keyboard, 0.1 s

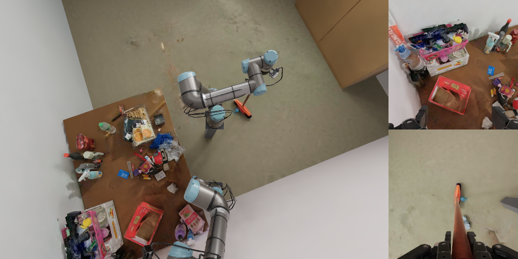R 469 1280 646, 14 98 14, -70 20 -68, 26. L -228 960 -396, -46 89 2, 4 0 100, 88. Camera 2456, 0 98 20, 100 0 0

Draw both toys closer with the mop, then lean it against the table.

R> d3 r15 w4 x26
